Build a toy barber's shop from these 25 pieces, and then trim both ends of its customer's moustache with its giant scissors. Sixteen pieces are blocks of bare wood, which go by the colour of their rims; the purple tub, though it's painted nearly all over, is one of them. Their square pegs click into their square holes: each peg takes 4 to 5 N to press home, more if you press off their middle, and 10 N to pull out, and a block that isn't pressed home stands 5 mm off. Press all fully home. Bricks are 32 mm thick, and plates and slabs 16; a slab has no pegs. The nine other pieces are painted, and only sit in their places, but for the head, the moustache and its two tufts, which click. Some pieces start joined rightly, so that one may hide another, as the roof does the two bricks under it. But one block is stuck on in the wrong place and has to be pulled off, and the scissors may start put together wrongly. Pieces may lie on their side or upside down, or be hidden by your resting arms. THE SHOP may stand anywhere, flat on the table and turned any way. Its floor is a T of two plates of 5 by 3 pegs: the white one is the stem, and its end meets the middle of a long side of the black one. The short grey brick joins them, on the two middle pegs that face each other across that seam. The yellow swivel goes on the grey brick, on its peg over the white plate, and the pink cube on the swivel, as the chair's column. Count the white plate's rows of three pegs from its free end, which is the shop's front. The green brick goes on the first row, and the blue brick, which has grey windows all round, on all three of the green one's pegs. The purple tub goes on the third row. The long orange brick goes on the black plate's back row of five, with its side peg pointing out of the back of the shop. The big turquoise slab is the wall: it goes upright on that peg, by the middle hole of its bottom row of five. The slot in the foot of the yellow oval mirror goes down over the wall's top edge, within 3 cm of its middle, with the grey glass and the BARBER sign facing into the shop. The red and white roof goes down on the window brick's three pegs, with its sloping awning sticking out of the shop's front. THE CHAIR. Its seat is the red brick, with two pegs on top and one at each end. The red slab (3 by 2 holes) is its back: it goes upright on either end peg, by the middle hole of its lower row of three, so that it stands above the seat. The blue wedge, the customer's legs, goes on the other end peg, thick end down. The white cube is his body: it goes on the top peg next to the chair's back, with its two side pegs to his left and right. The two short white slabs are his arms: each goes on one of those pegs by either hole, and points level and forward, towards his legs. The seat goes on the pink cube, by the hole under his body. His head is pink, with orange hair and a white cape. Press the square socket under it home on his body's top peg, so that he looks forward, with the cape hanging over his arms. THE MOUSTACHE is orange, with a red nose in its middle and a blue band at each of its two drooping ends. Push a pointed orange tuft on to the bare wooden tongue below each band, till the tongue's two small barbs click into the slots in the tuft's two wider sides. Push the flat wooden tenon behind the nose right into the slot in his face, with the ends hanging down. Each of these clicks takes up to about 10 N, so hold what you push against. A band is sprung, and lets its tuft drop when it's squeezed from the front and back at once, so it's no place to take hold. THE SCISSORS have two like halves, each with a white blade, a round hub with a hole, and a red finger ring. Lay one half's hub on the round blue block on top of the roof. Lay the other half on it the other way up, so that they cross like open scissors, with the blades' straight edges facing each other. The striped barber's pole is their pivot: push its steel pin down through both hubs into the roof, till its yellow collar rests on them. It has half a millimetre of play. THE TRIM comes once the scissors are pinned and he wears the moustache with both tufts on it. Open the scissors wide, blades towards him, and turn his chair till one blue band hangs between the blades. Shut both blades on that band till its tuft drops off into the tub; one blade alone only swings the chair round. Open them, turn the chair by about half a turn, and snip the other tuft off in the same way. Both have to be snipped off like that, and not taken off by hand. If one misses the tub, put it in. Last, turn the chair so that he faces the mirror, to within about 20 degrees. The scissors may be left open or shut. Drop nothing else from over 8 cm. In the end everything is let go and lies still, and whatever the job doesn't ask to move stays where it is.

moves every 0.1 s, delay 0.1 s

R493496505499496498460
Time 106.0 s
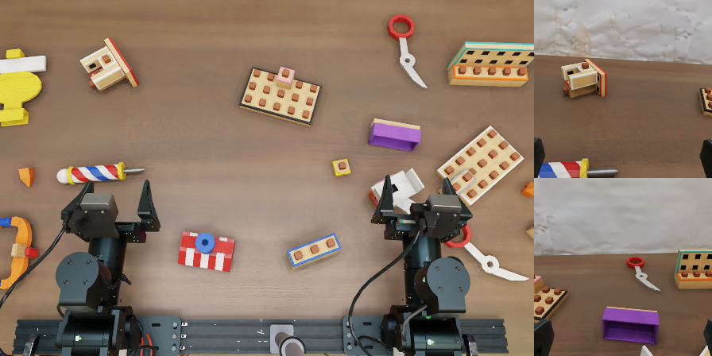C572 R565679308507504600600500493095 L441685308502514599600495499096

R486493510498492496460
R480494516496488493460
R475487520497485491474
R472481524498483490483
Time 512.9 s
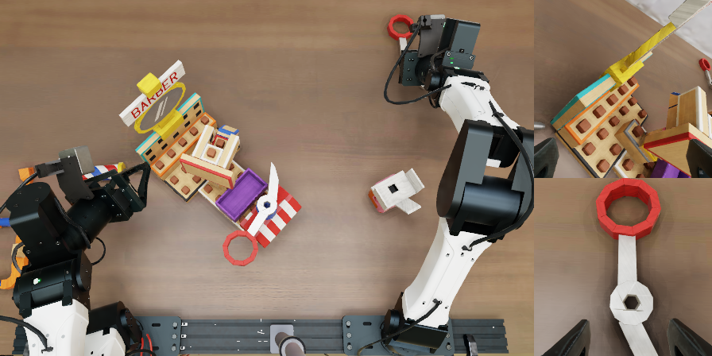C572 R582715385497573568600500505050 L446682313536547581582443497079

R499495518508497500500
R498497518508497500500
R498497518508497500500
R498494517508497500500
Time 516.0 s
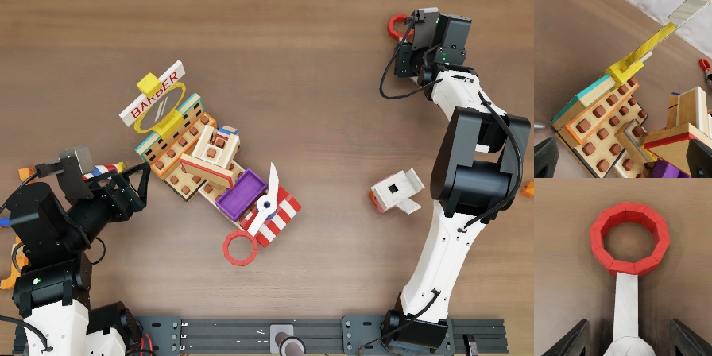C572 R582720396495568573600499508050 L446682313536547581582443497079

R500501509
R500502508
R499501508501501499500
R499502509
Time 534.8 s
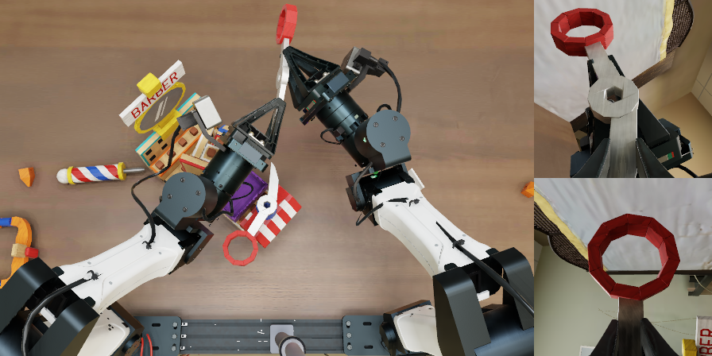C572 R509645347436480574477597506015 L508648328561475575520413455017

R500502500499500500524 L500499500
R500502499497499502520
R499503499492497506500
R507506491490495507500 L500498499
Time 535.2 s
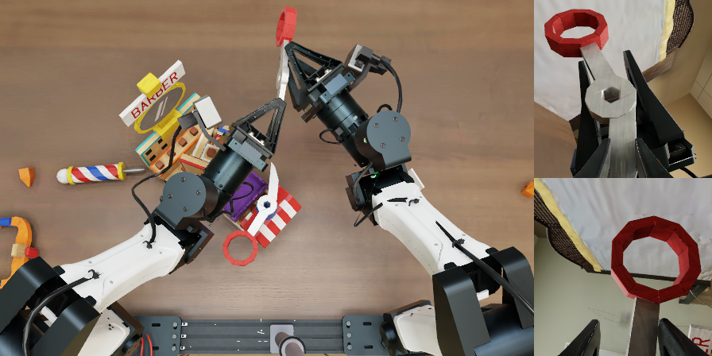C572 R510644347437479575485598516038 L508649328561475575518412456016

R516508484490495508500 L500498499
R524511473487494509500 L500497499
R529507466487494509500 L499498499
R518501471488493510500 L499498499
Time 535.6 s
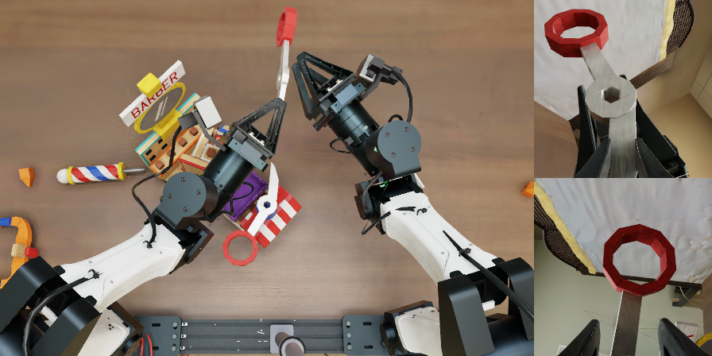C572 R516647343438480576488598516038 L508649328561475575518412456016

R516496472487492511500 L499498499
R517497473485492511500 L499498499
R518500474483492511500 L499497499
R519496473484492511500 L497510495500501507490
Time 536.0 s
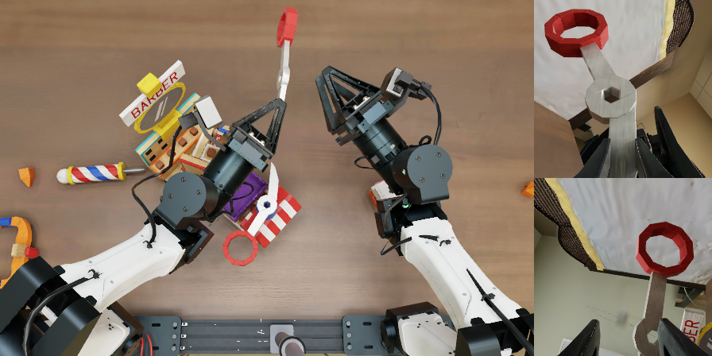C572 R522643336439477576489597520038 L508649328561475575518412456016

R518497473483491511500 L496522490499503513490
R518501474481491511500 L494525485502506518490
R516502475480491511500 L493522481505508520490
R510507480479490511500 L494517479508511521490
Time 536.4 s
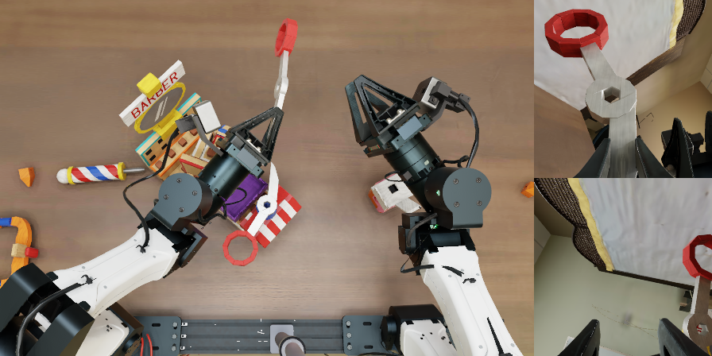C572 R532634327440473576489596525038 L507654326566482573525414455016

R508511484478490511500 L496516476509513521490
R502515490478490512500 L497518474509514522490
R498515494479490512500 L497520473509515523490
R495514495481491512500 L497522472509515524490
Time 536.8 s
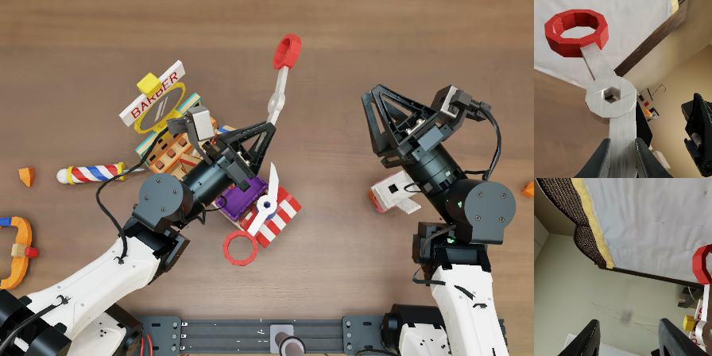C572 R536633324439475576490597523038 L504656321574488566534422447016

R496513497482492512500 L496523472509515524490
R497512497482493512500 L497519473511515523490
R497512497482493512500 L497515475512515523490
R497512497482493512500 L497517475511515523490
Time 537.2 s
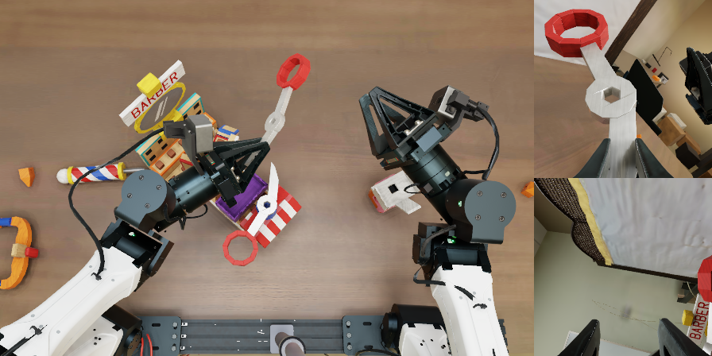C572 R536634323437477575489597521038 L502659314585499553541438433016

R498511497483494512500 L496517474511515523490
R498510497483494512500 L496515474511515522490
R498510497483494512500 L495516473511515522490
R498510497483494512500 L494516474511515522490
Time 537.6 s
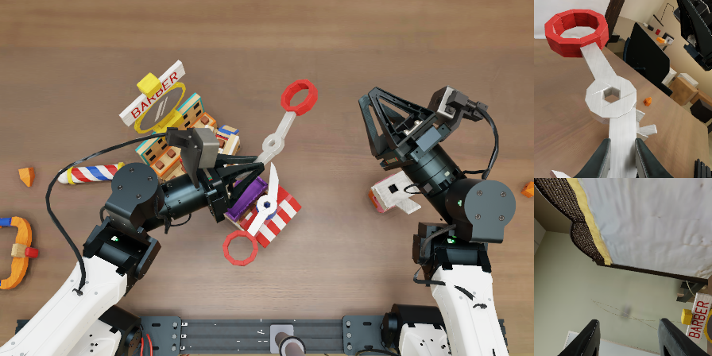C572 R536634323437477575489597521038 L500663308590512542543453422016

R498509497484494512500 L493517474511515522490
R498509497484494512500 L493517474511515522490
R498508498485494512500 L493517474511515522490
R498509498485495512500 L493517473511515522490
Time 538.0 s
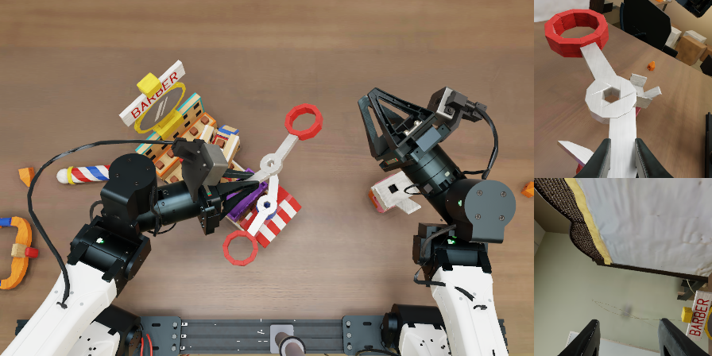C572 R535634323437478574488597519038 L498667302591526533540471413016

R499508498485495511500 L492518473511515522490
R499508498486495511500 L492517474510515521490
R499508498486495511500 L493516476509514519490
R499508498486495511500 L493518482508511515490
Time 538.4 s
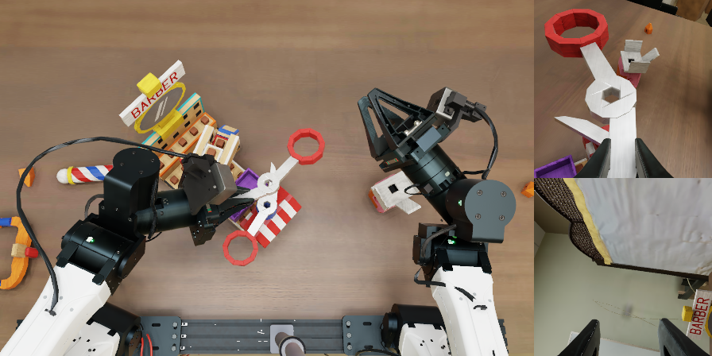C572 R535634323437478574488598518038 L496670297588541525533487406016

R499508498486495511500 L494519487506509512490
R499508498486495511500 L495519490504507509490
R498508498487495511500 L497515493503505506490
R498508498487495511500 L498514495501503504490
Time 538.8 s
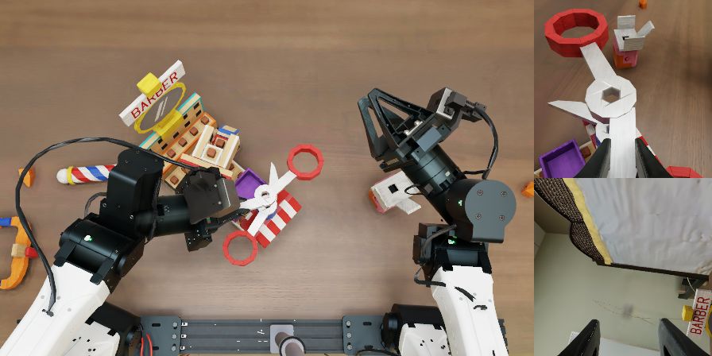C572 R535634323437478574488598518038 L495674294585548522527497404016

R498508498487495511500 L499515496500503503490
R498507498487495511500 L499517497499503502490
R498506498487495510500 L500518497
R498505498488496510500 L500515497
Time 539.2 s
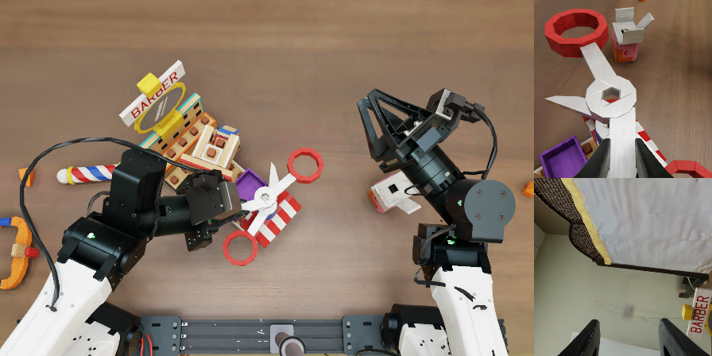C572 R535635323437479574487598516038 L494677294584550521525498403016

R499505499488496509500 L500510497
R499505499489496509500 L500507497
R499505499489496509500 L500506496
R499504499489496509500 L500506495
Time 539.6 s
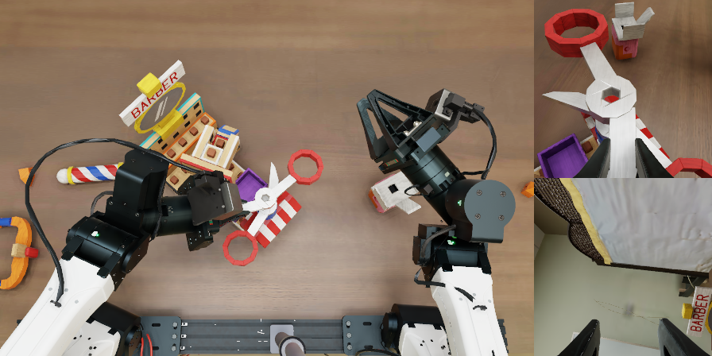C572 R535635323436479574486598516038 L495678295584550521524499403016

R499504499489496509500 L500506495
R499504499489496509500 L500506495
R499504499489497509500 L500506495
R499504499489497510500 L500506495
R499504499490497509500 L500506495
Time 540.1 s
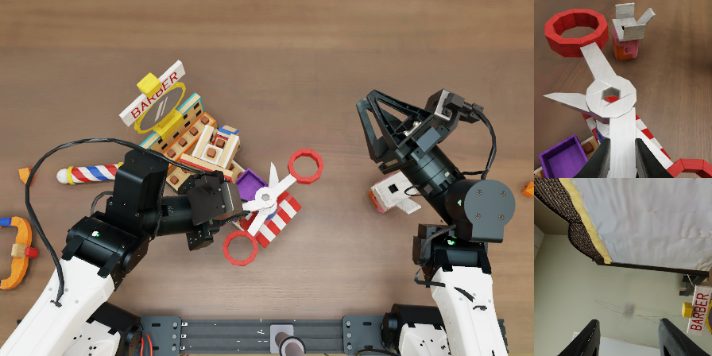C572 R535635323436480574486598515038 L495678295584550521524499403016

R500503499490497509500 L500507495
R500504500491497508500 L500506495
R499504499491497508500 L500503496
R499504499491497508500 L500501497
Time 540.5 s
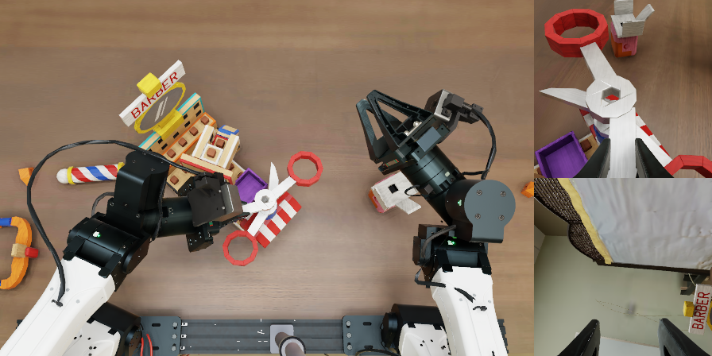C572 R535635322436480574485598514038 L494680294584550520524499403016

R499503499491497508500 L500501497
R500504499491497508500 L501501497
R500503499491497508500 L501501497
R500503500491497508500 L500501497
R499504500491498507500 L500501497
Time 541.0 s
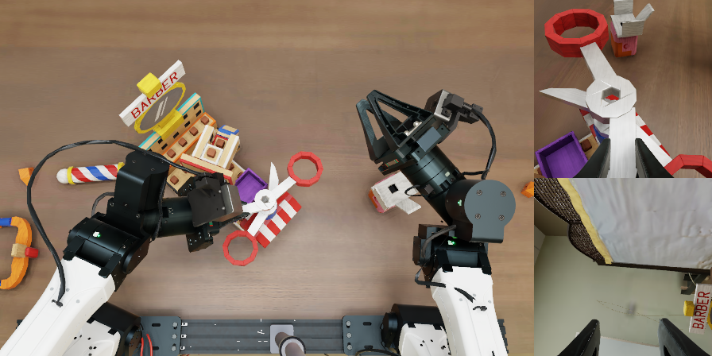C572 R535635322436480574485598513038 L494680294584550520524499403016

R499503500491498507500 L500501497
R500503500491498507500 L500501497
R500502500492498507500 L500501497
R500501499493498507500 L501501497
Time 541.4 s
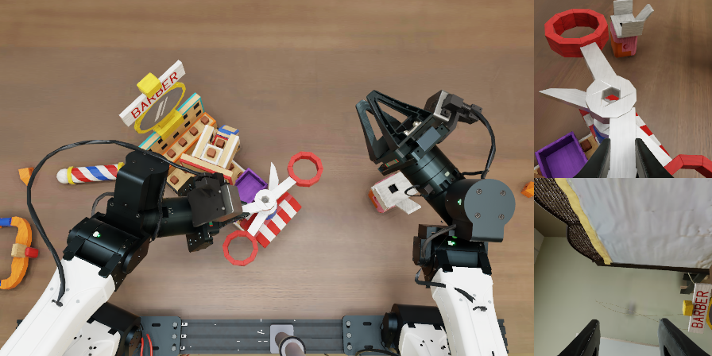C572 R535636323436481574484598512038 L494680294584550520524499403016

R500501499493498507500 L500501497
R499501499493498507500 L500501498
R499501499493498507500
R500501499493498507500
R500501499493498507500
R500501499493498507500
R499501499493498507500
R499501499493498507500
R500501499493498507500 L500503500500500499490
R500501499493498507500 L500506500
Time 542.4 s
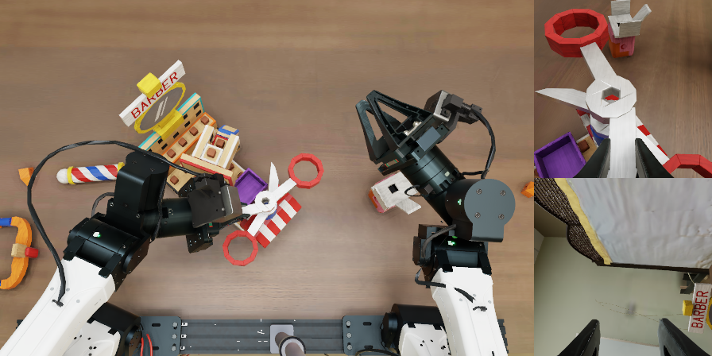C572 R535636323436481574484598512038 L495680294584550519523498403016

R500501499493498507500 L499508501501501499490
R499501499493498507500 L500506503
R499501499493498507500 L501504505503501499490
R500501499493498507500 L501505505503501499490
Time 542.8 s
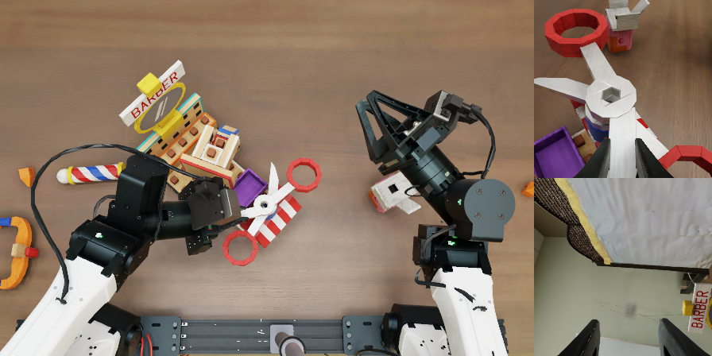C572 R535636323436481574484598512038 L494683293585550518522497403016

R500501499493498507500 L501505505503500498490
R500501499493498507500 L501505505503500498490
R500501499493498507500 L501502504503500499490
R499501499493498507500 L502498504503500499490
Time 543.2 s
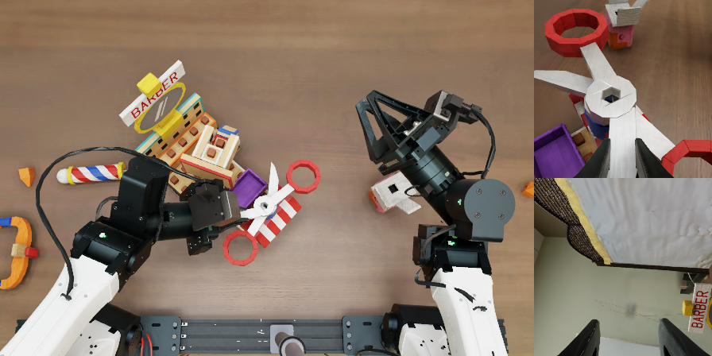C572 R535636323436481574484598512038 L494686293585550518522498402016

R499501499493498507500 L501497504
R499501499493498507500 L501497503
R500501499493498507500 L501498503
R500501499493498507500 L501498502
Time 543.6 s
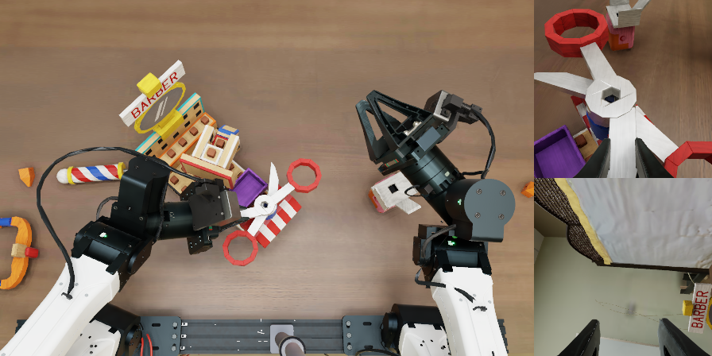C572 R535636323436481574484598512038 L494686294585549518522499402016

R500502500493498507500 L501498502
R500502500493498507500 L501498502
R500502500493498507500 L501498502
R500502500493498506500 L501499502
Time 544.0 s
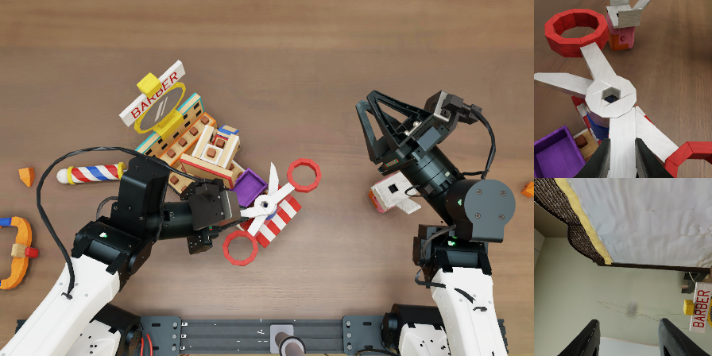C572 R535636322436480574484598512038 L494686294585549519522499402016

R500502500494498506500 L501499502
R499502499494498506500
R499502499494498506500
R500502500494498506500
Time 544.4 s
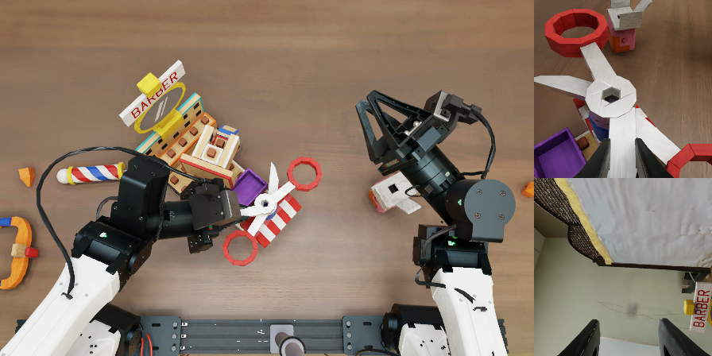C572 R535636322436481574483598511038 L494685294585548519522500402016

R500502500494498506500
R500502500494498506500 L500502502
R499502499494498506500 L499504503501501500490
R499502499494498506500 L499504502
R500502500494498506500 L499502501
R500502500494498506500
